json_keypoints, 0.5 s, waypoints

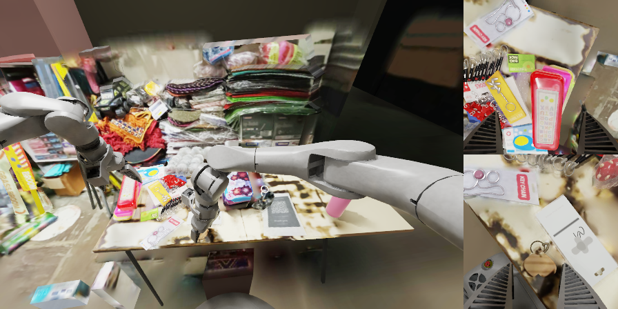R 409 141 33, 11 17 -98, 82 -58 0, 71. L 524 460 179, 24 9 -97, -34 94 0, 119. Base. Camera 54 26 684, 80 0 -60, 0 -100 1
{"right": {"points": [395.7, 120.8, 150.4, 372.0, 166.9, 33.1, 446.2, 114.5, 32.7]}, "left": {"points": [494.9, 449.6, 295.1, 500.1, 525.2, 178.9, 547.8, 394.7, 179.3]}, "base": [0.0, 0.0, 0.000]}

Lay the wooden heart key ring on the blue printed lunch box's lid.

{"right": {"points": [397.0, 121.1, 143.7, 374.2, 166.6, 26.1, 447.8, 114.8, 26.2]}, "left": {"points": [494.9, 449.5, 295.0, 499.9, 525.2, 178.9, 547.9, 394.7, 179.2]}}
